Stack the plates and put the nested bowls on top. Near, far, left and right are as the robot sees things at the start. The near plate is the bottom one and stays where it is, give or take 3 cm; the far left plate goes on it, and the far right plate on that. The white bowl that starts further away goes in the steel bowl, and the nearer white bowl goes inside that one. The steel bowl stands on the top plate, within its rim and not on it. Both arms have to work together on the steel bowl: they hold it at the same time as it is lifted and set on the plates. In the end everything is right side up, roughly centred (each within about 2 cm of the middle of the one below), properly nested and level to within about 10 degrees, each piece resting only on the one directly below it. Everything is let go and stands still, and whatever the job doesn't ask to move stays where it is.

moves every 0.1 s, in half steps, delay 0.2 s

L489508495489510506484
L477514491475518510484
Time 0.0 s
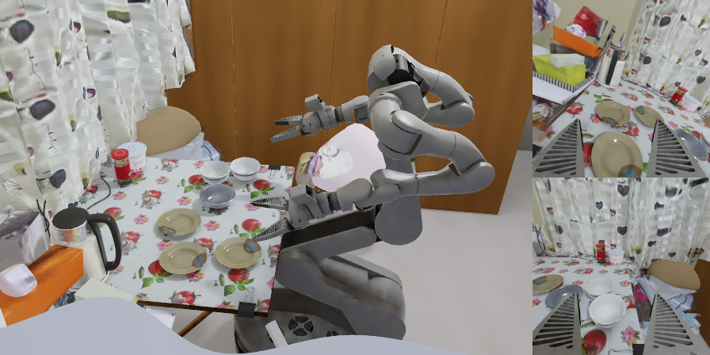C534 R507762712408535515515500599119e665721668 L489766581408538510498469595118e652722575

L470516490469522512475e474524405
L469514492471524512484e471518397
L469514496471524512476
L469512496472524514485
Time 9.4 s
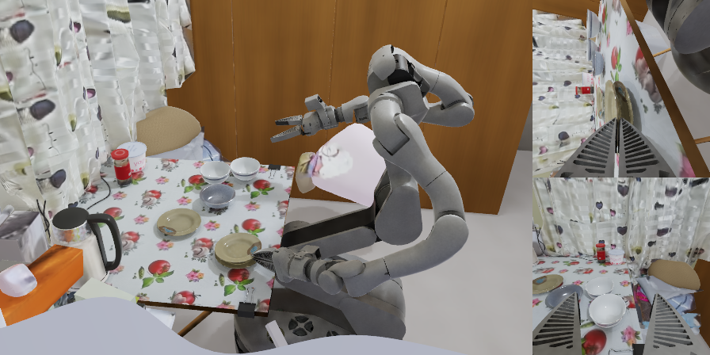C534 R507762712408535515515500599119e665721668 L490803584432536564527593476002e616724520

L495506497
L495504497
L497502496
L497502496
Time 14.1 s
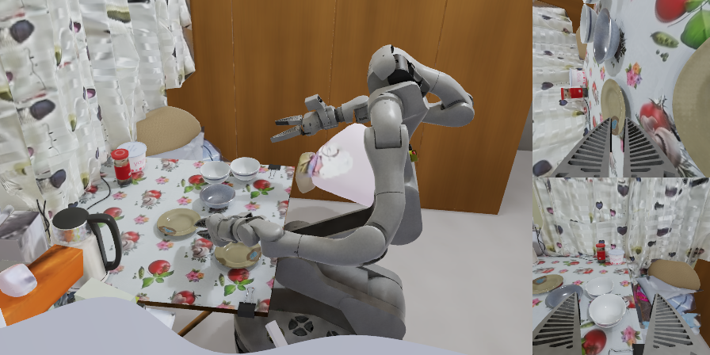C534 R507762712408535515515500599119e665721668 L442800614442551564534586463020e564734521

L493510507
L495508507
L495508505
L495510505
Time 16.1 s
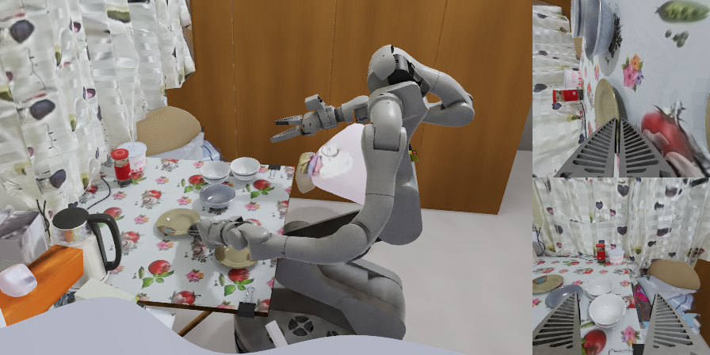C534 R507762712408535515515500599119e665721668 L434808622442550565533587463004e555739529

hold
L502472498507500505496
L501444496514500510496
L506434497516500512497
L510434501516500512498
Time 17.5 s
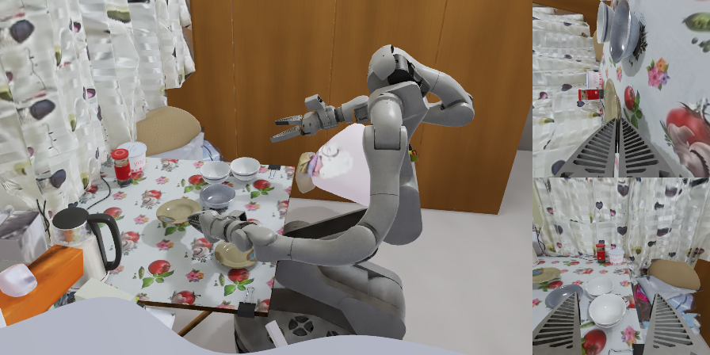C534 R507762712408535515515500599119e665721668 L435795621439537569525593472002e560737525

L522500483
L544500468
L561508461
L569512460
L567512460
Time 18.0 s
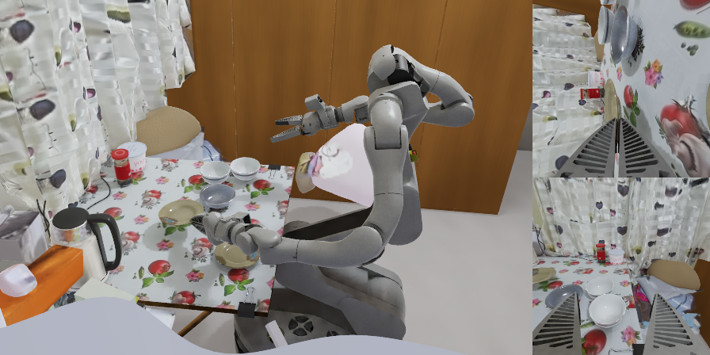C534 R507762712408535515515500599119e665721668 L441794615438536569524593473002e566735522

L567512462
L567512462500500498498
L567514462
L569514462
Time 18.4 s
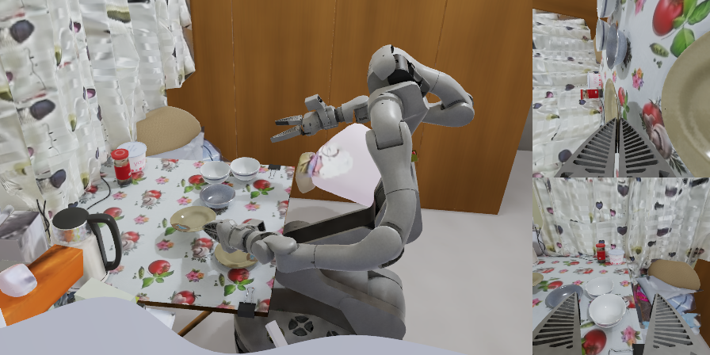C534 R507762712408535515515500599119e665721668 L452794606437536569524593473002e577729516

L569514462
L569516462
L569516462
L571514462
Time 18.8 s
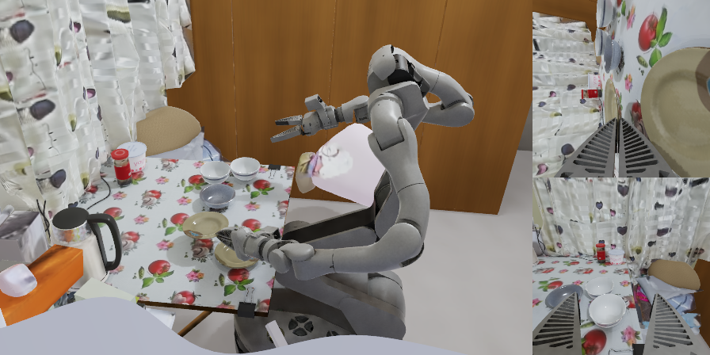C534 R507762712408535515515500599119e665721668 L462794599437536569524593474002e586724513

L569514462
L569516462
L567514462
L562512465
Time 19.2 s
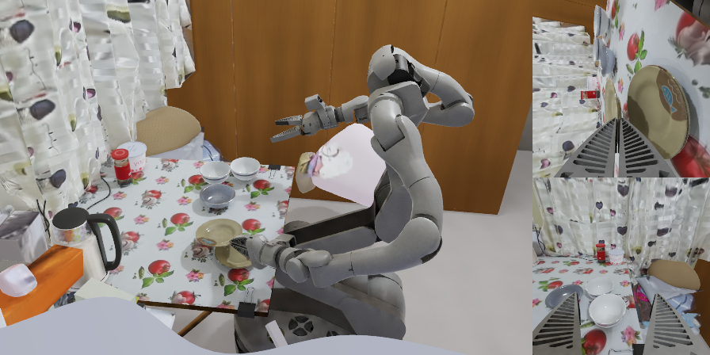C534 R507762712408535515515500599119e665721668 L476794589437536569524593473002e596717511

L538510483
L528518486
L526520484
L527522480
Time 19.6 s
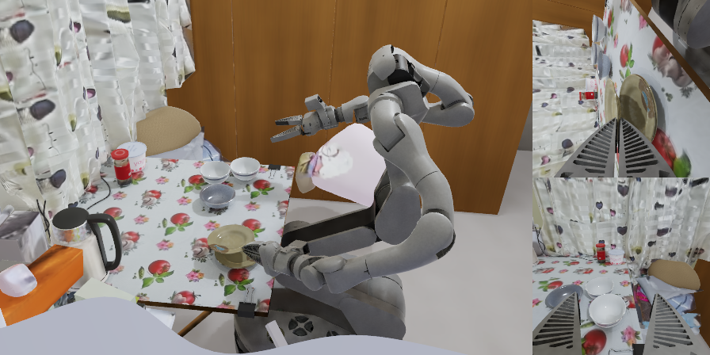C534 R507762712408535515515500599119e665721668 L483795585438536569525593473002e601714510

L518516485
L509518491
L503522495
L502520498
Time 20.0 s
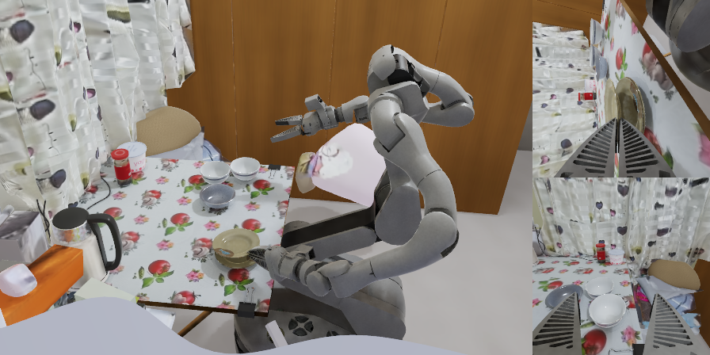C534 R507762712408535515515500599119e665721668 L487798582438536570525593473002e603714511

L500514498
L500514498
L497516496
L497516494
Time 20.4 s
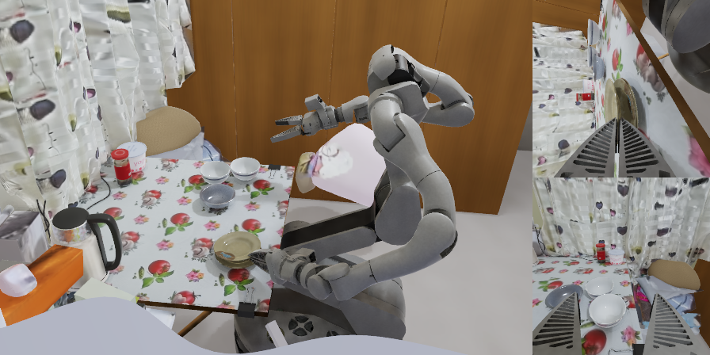C534 R507762712408535515515500599119e665721668 L488801583439537570525593473002e602715511

L497512494
L497508496
L495506497
L495504497
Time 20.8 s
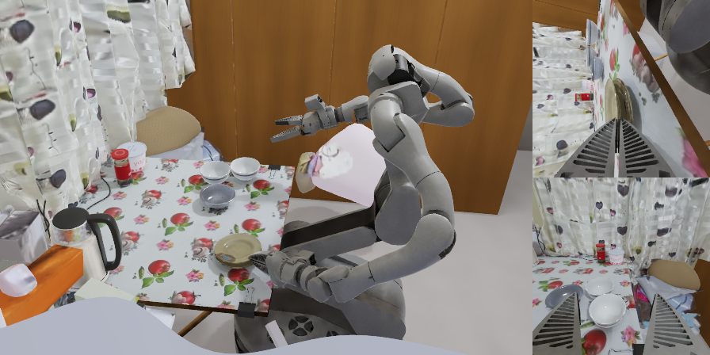C534 R507762712408535515515500599119e665721668 L488803583439537570525593473002e601716511

L497504494
L497504494
L497504494
L497504496
hold
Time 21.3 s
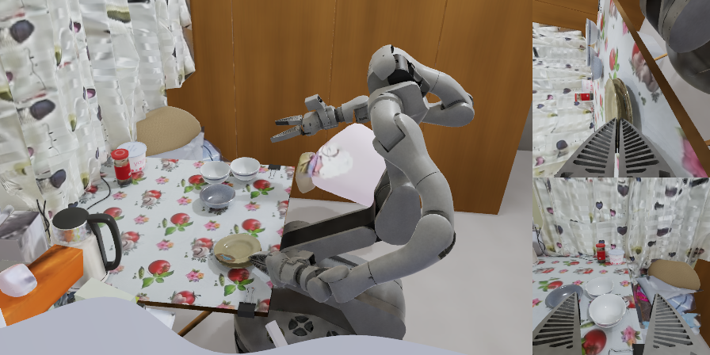C534 R507762712408535515515500599119e665721668 L488803582438537570525593473002e601716511

hold
hold
R472512502498494498491 L500500500500498502514
R446526502495488495491 L500500500500498502509
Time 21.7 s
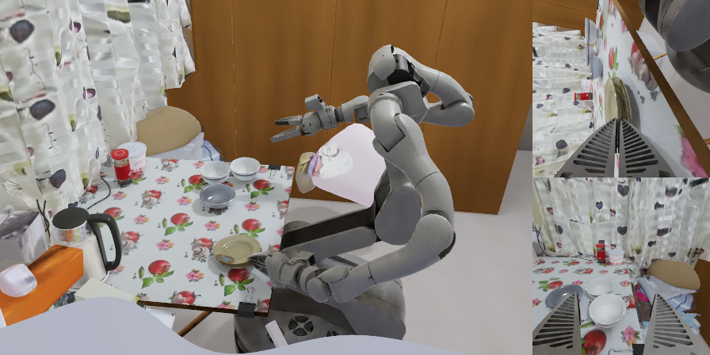C534 R507762712408535515515500599119e664723669 L488804582438537569525593473002e601716511

R430526502493486495480 L502498502502500500507
R426522502494486497484 L503498504
R426522502495486497494 L503500504
R452510501498492498500
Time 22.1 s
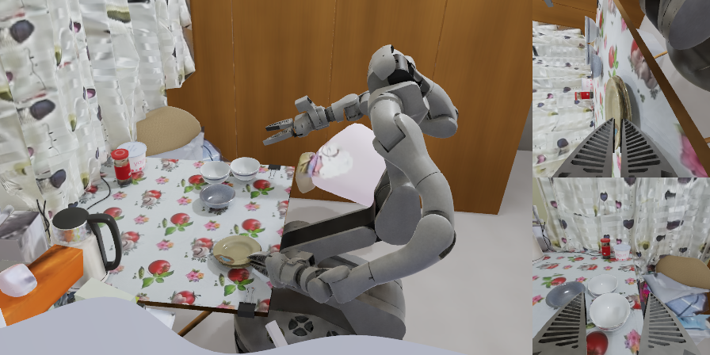C534 R498768712408540506508503600095e653739675 L487804582437537569524593473010e602716511

R452510501498492498485 L502498500493500493500
R439524500493488495485 L502500498484500486500
R430526504493486495494 L504500501481500482500
R452510503498492498500 L505500503488500490500
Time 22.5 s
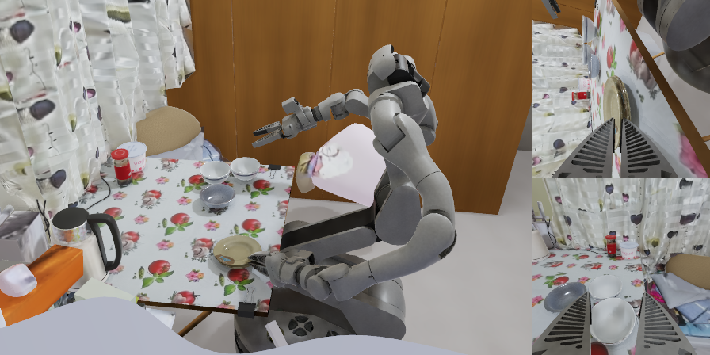C534 R487772712409542498501506600079e639752683 L487804581439541567528591469010e602715511

R452512505498492498485 L511500492493500495500
R442524502495488495484 L517502477493500495504
R430526506495486495493 L523500475493500493500
R454512504498492498500 L521502489497500494500
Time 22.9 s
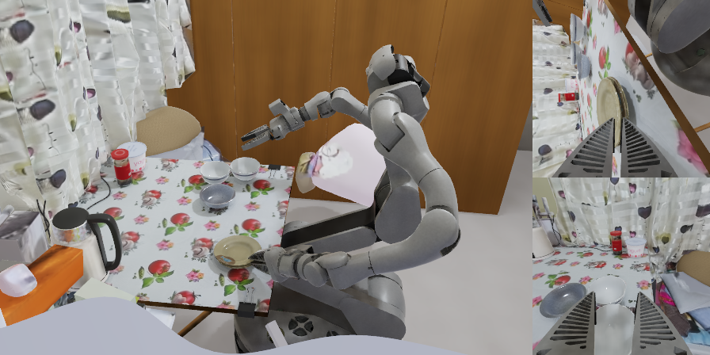C534 R476777713411545490494509599063e625759692 L489804580442551563534586462011e603710510

R454514504495492497485 L521496491499500496509
R441524498493486495485e433504554 L522490483500500498509
R430526504495486495494e424500561 L527488478500500500506
R454512506498492498500 L521494489
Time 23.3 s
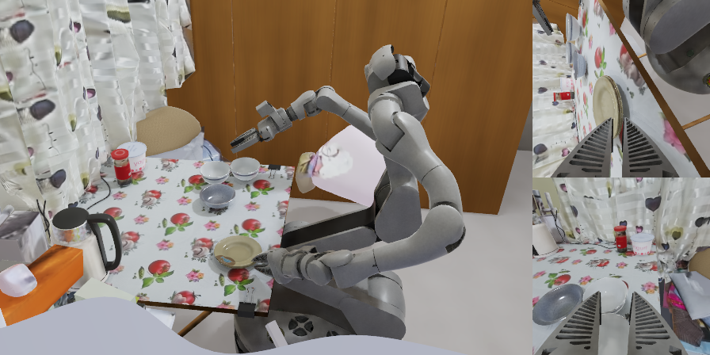C534 R466782713414548482487513598046e612762701 L492803576443554562536584460017e606707509

R456508504498492498489 L513484494
R449516499495490497489 L508468497
R448514503495490497495 L510468499
R456508506498492498500 L512476500
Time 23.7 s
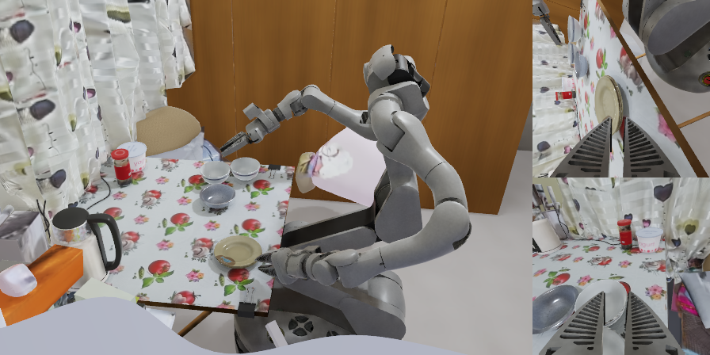C534 R456787714417550474480516597033e601762709 L494799573443554562536584460020e609704509

R468504504 L508484501
R474504502498496500500 L506484501
R478506501498494498500 L504482499
R480504503 L506484499
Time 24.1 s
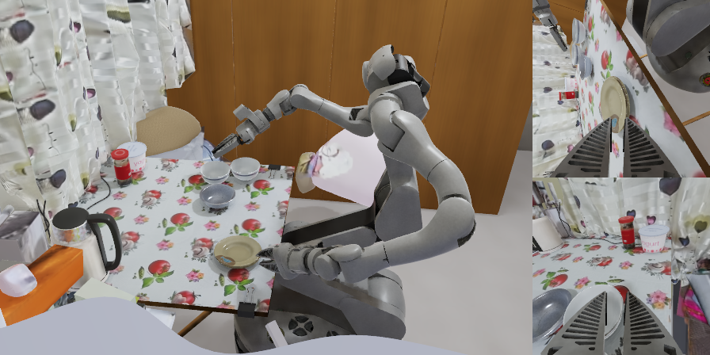C534 R448790714420551469475519595030e592760714 L495794572443554562536584460020e612701509

R482500503 L506486501
R486502500498498500500 L504488501
R488502500498496500500 L504488501
R488502500 L504490501
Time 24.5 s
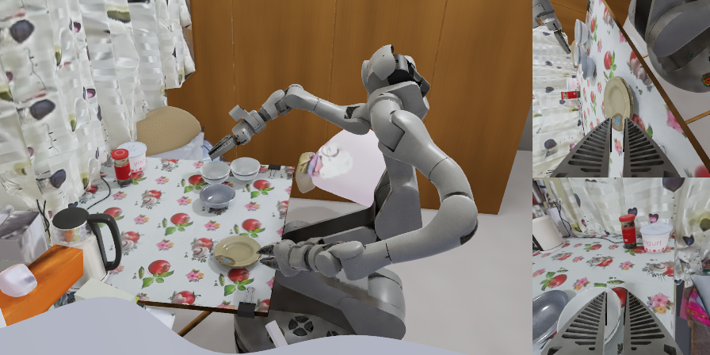C534 R446791714421551467474520594030e588760715 L496792572443554562536584460020e613699509

R486502502500498500500 L504490501
R490502501 L504492501
R494498501 L502496502
hold
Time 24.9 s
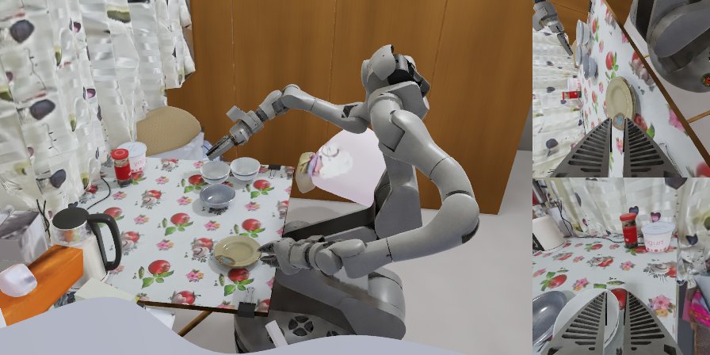C534 R444792714421551465472521594030e586759716 L496790572443554562536584460020e613698509

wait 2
R500516498
R501530496
R503540494500498498496
R505542491
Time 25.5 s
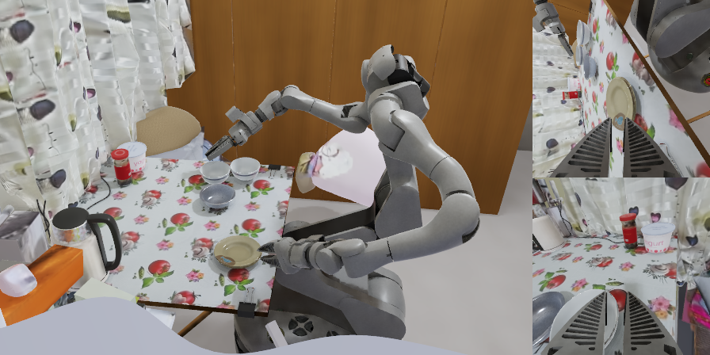C534 R443793714421551465472520594030e586759716 L496789572443554562536584460020e614698509

R503530495500500500492
R503524495500500500495
R504518497500500498492
R504512499500500498494
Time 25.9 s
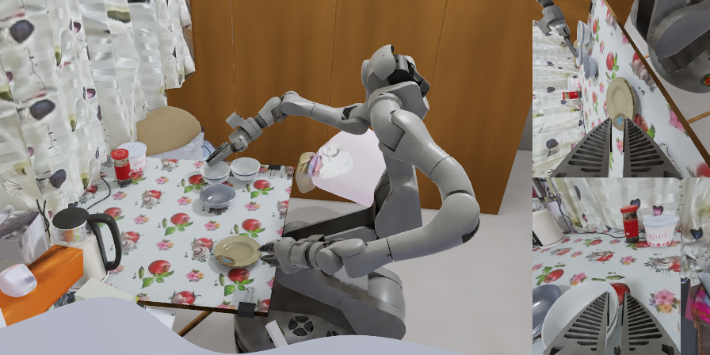C534 R443800713422551465471520594020e587760715 L496789572443554562536584460020e614698509

R502506500500500500483
R502504500500500500487
R502504500500500500495
R502504498500500500495
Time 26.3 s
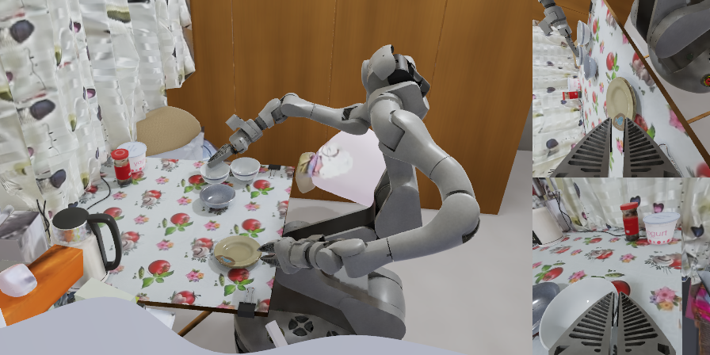C534 R443801713422551465471521594006e587760715 L496789572443554562536584460020e614698509

R502504498500500500495
R502480500
R502456500
R498418502
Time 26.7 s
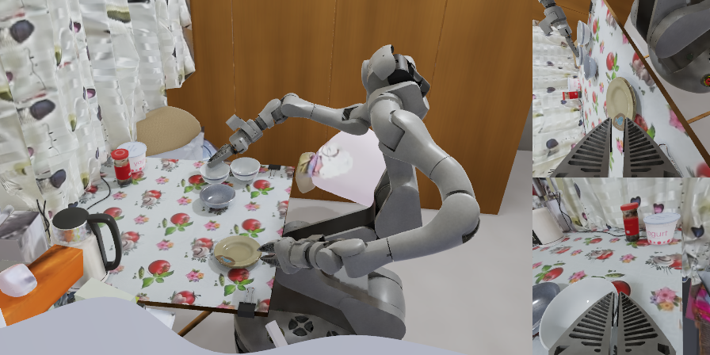C534 R444800712422552465471521593007e587759715 L496789572443554562536584460020e614698509

R494394501
R494402501
R494420499
R496452501
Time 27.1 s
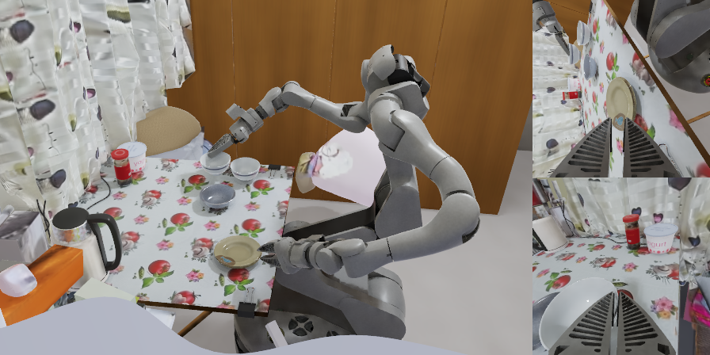C534 R444787713422552465472521594007e585758717 L496789572443554562536584460020e614698509

R494476501
R496490501
R498490500
R498490500
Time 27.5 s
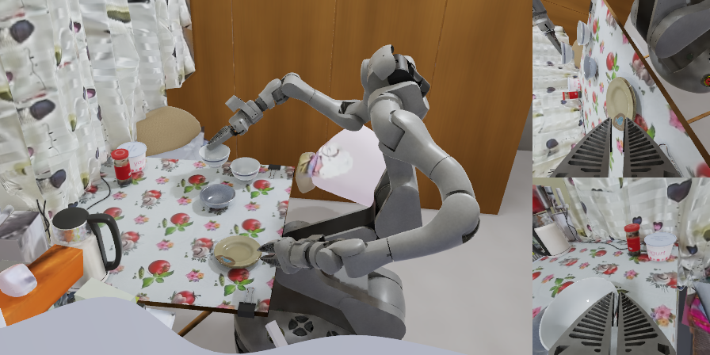C534 R444780713422552465471521594007e582757719 L496789572443554562536584460020e614698509

R498492500
R498494500
R498494500
R498496500
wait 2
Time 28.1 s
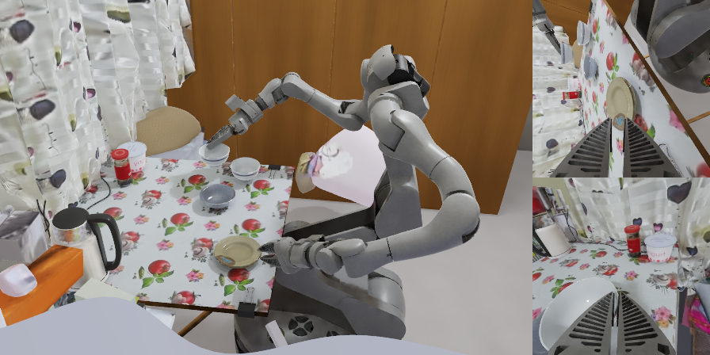C534 R444779713422552465471521594007e582757718 L496789572443554562536584460020e614698509

hold
R502498473
R505498449
R510502426
R513506423
R514504425502500498495
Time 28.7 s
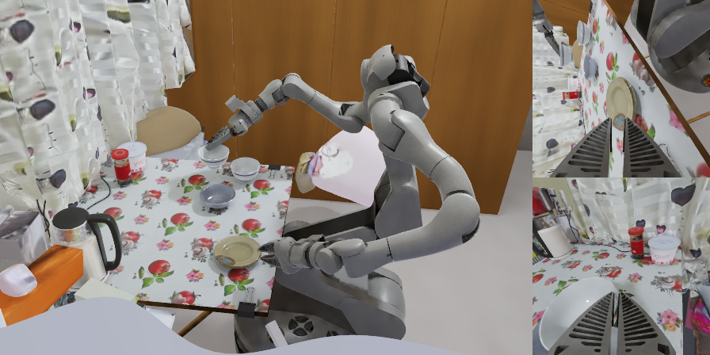C534 R444778705421551465471520594007e582759714 L496789572443554562536584460020e614698509

R512504428
R510502426
R511504434e510508470
R510524442e521508477
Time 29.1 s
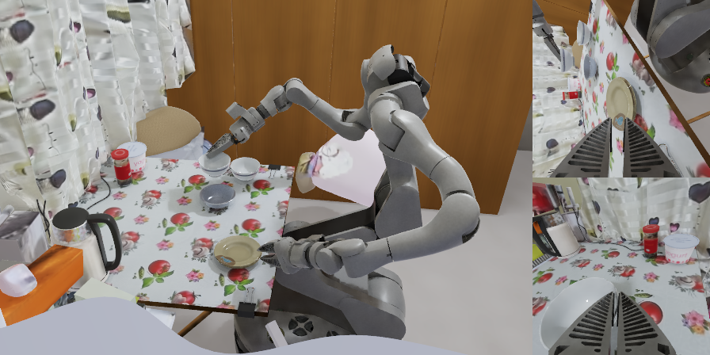C534 R446778692422552465471519594007e583761707 L496789572443554562536584460020e614698509

R510544444
R507534463
R505542489
R500552500
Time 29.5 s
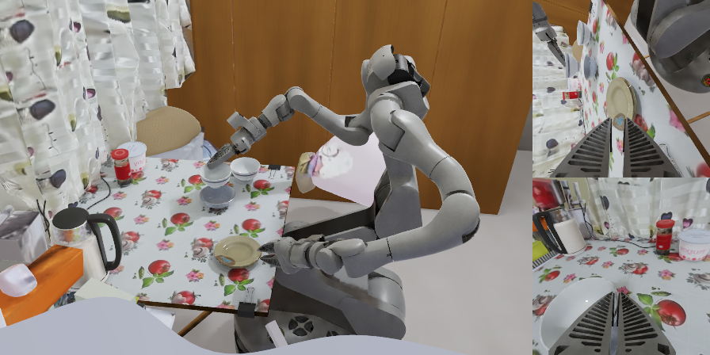C534 R448782679422552465471520594007e587763701 L496789572443554562536584460020e614698509

R504558497
R504546497e522500511
R504530499e514500512
R504526499
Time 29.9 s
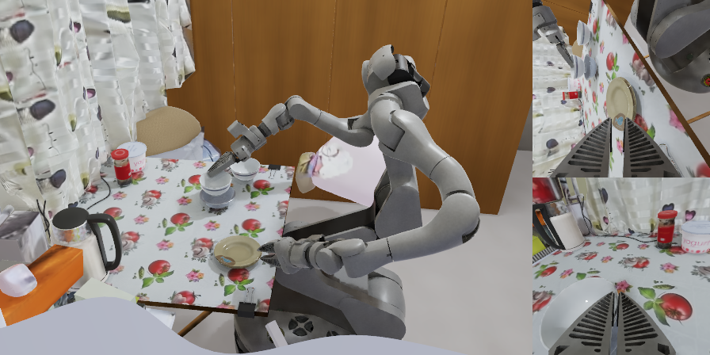C534 R447790679422552465472520594007e591763701 L496789572443554562536584460020e614698509

R504526497
R504526497
R504522497
R504520497
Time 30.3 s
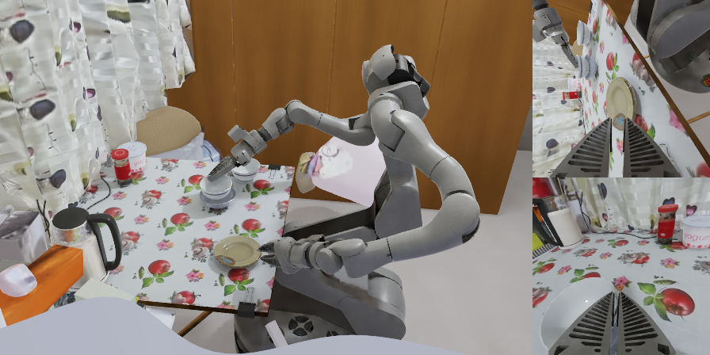C534 R447795679422552465472520594007e593763702 L496789572443554562536584460020e614698509

R504518497
R504518497
R504518497
R502514498
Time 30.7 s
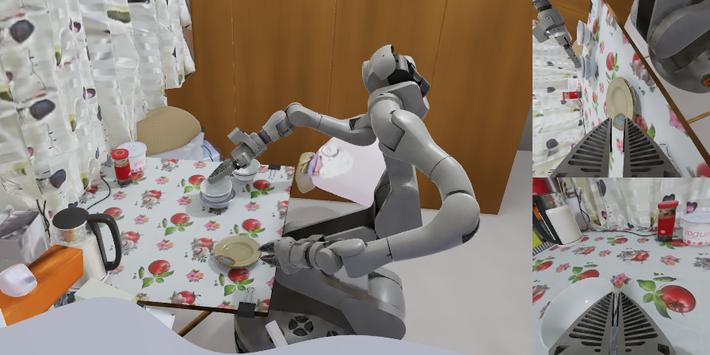C534 R447797679422552465472520594007e594763702 L496789572443554562536584460020e614698509

R502510498
R502506498
R502504498
R502504498
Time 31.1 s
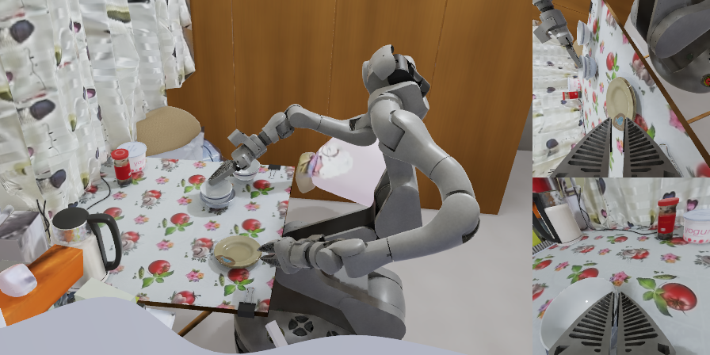C534 R447798679422552465472520594007e594763702 L496789572443554562536584460020e614698509

R504506497
R502504498
hold
hold
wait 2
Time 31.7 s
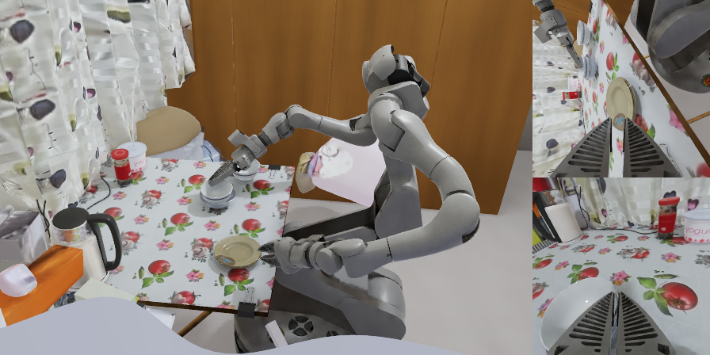C534 R448799679422552465472520594007e594763702 L496789572443554562536584460020e614698509

R500502500500502500514
R502502500502502500511
R501478504502500500514
R497454508500500500507
R496442517500498500512
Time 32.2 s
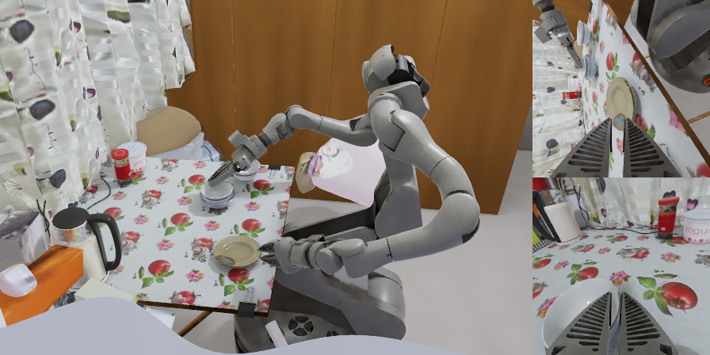C534 R448798679422553466472519594018e593763702 L496789572443554562536584460020e614698509

R499444518500496500509
R513464537500494500505
R527484551500494500500
R537498561500494500500
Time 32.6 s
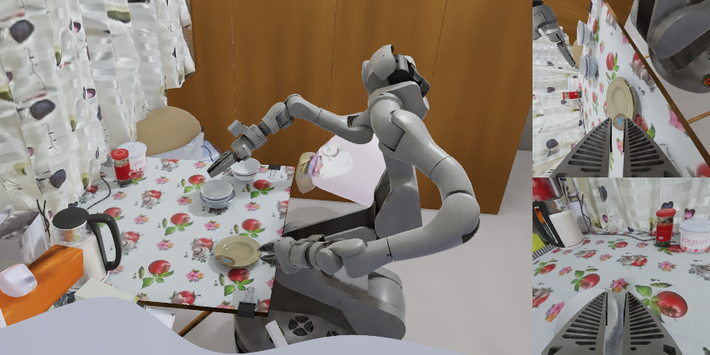C534 R448788684423552463469520593029e592762707 L496789572443554562536584460020e614698509

R539500561500492500500
R539506559500494498500
R539508559500494498500
R539506561500494498500e536476552
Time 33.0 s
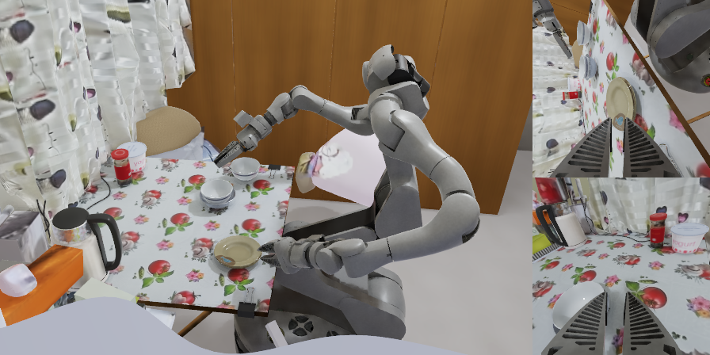C534 R455787696424552460465520591029e596759717 L496789572443554562536584460020e614698509

R539506563500494498500
R537510559500494498500
R534512552500494500500
R528510542
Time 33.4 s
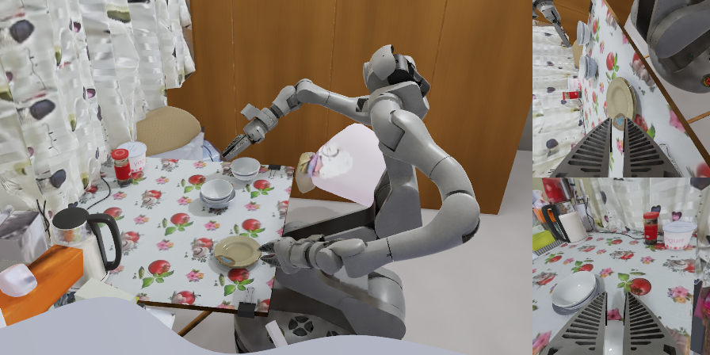C534 R462787707426552456461520590029e601756725 L496789572443554562536584460020e614698509

R523510535500498498500
R516508526
R511508523502498500500
R508510517
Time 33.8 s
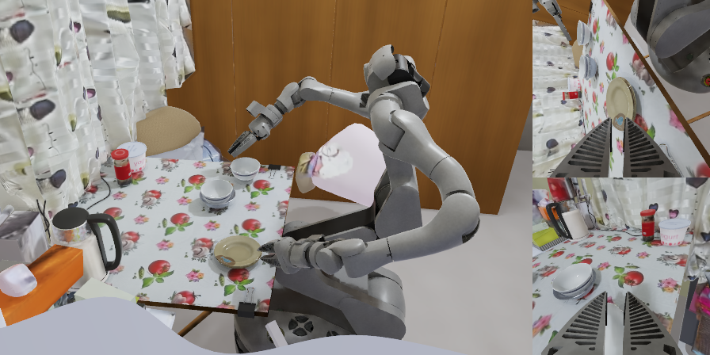C534 R467788715428552454458521588029e605753729 L496789572443554562536584460020e614698509

R509510519
R506508515500500500500
R506508513
R506508515
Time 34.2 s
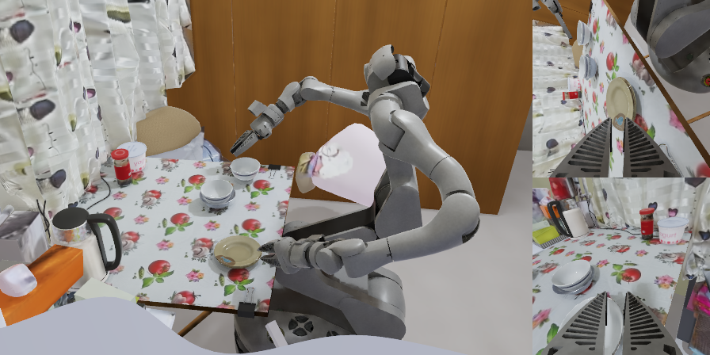C534 R468789717428551453457521588029e606752730 L496789572443554562536584460020e614698509

R506508515500500498500
R506508513
R501504510
R499500506
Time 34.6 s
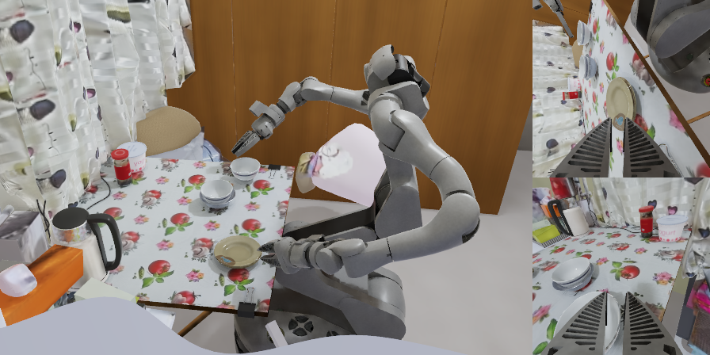C534 R470791719429552452456521587029e607751731 L496789572443554562536584460020e614698509

R499500504
R499500504
R501500504
R501500504
hold
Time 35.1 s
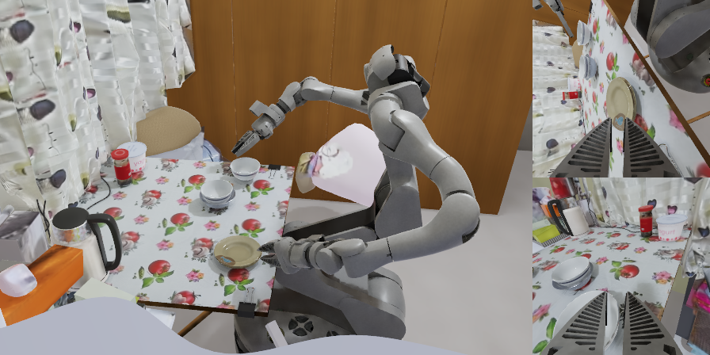C534 R470791720429552452456521587029e607751731 L496789572443554562536584460020e614698509

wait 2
R502518500
R506534497500498502500
R507542491
R507538489
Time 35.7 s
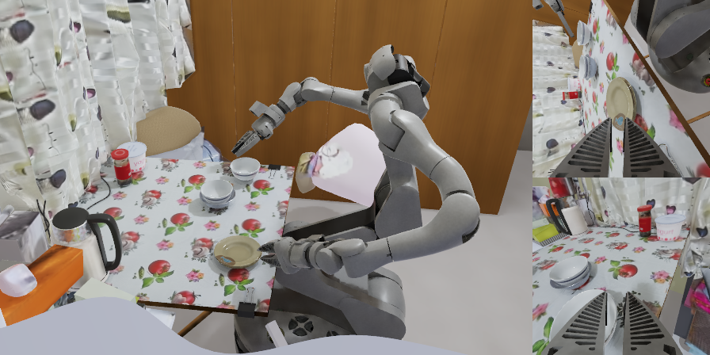C534 R470794720429552452456520588029e607752730 L496789572443554562536584460020e614698509

R505528491500500500491
R503522494500500500491
R501516496500500498490
R502510498500500498495
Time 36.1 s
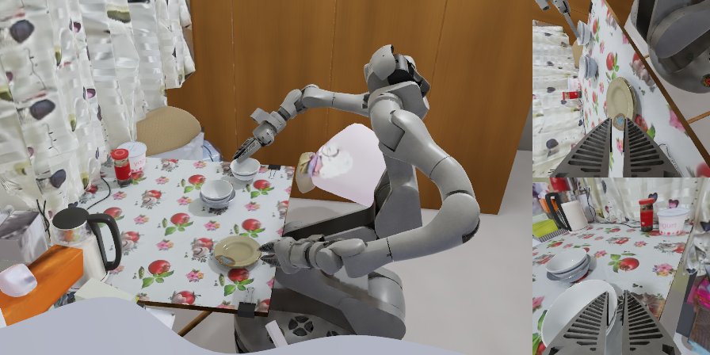C534 R471799719429551452456520587022e609752729 L496789572443554562536584460020e614698509

R500504498500500500484
R500504498498500500487
R500502498498500500495
R502504498500500500495
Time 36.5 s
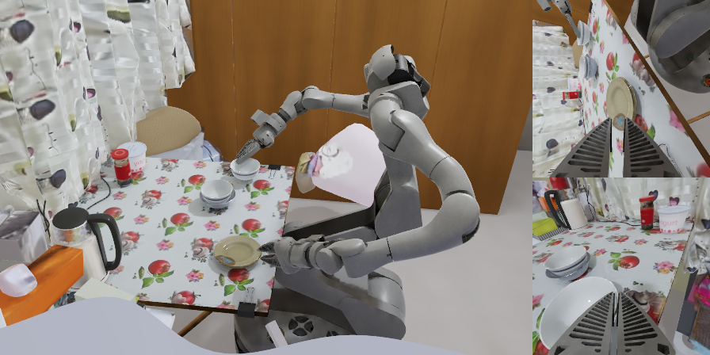C534 R471800719429551452456520587006e609753728 L496789572443554562536584460020e614698509

R502504498500500498495
R502478498
R500454498
R497418496
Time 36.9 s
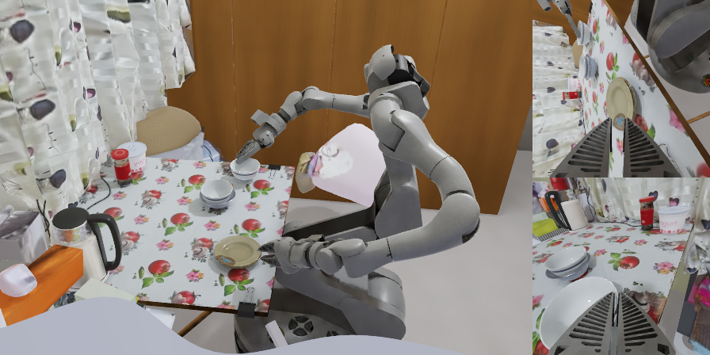C534 R471800719429552452456520587006e609752729 L496789572443554562536584460020e614698509

R499400494
R501412494
R499430492
R499460494
